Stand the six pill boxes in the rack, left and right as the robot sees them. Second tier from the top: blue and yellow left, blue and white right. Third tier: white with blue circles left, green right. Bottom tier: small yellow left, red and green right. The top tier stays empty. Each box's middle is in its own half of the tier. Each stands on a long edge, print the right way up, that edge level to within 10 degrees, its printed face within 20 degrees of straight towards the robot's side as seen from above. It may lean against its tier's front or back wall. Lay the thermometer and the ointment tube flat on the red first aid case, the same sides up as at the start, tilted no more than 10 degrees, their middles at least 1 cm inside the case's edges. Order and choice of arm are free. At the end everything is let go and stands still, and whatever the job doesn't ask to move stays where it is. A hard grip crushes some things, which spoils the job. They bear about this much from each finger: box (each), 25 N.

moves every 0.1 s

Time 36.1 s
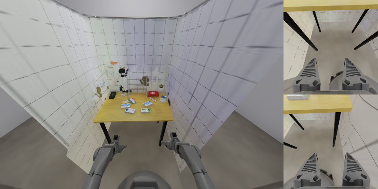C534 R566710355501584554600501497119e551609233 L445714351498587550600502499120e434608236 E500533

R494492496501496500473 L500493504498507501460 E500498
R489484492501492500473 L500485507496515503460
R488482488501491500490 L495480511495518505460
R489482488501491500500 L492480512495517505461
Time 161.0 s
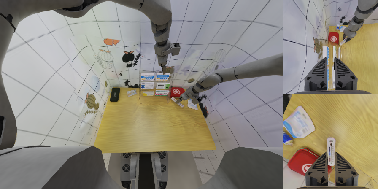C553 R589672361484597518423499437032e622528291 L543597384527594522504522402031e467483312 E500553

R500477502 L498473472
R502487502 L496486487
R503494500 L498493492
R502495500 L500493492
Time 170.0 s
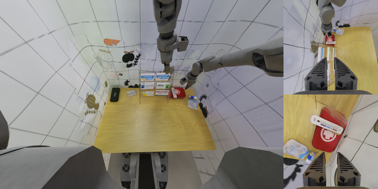C553 R617660400517595527469479593053e610534304 L543585371527594522504522403031e460472307 E500553

R539509476498529501500e498504501
R534508473497527500500e498504501
R527508472496525500500e497504502
R520507473496521501500e497504501
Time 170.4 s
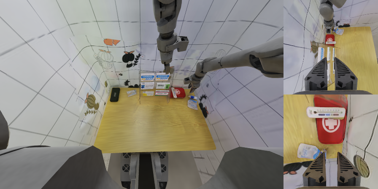C553 R629663389524596515507483598053e609535304 L543585371527594522504522403031e460472307 E500553

R515506476497517500500e499503500
R511505481498512500500e499502500
R506504488498507500500e499501500
R503502495e499501500
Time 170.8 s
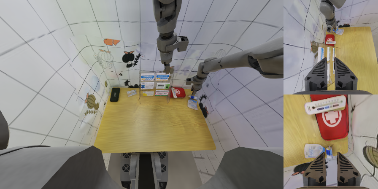C553 R633664383525596509522485596053e609535304 L543585371527594522504522403031e460472307 E500553

R500501498
R499502498
R499502498
R499501499
R499501499
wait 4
R502506499500499500495
R504511499500499500495
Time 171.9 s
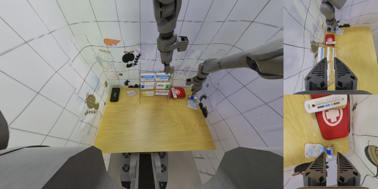C553 R634666382525596508522486596049e608537304 L543585371527594522504522403031e460472307 E500553

R504514499500498501500
R503515499
R504515499500497500500
R503512500
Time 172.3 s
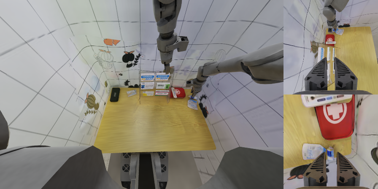C553 R635671382524597508521486597048e607541304 L543585371527594522504522403031e460472307 E500553

R504511500
R505512501
R506514500
R505515499
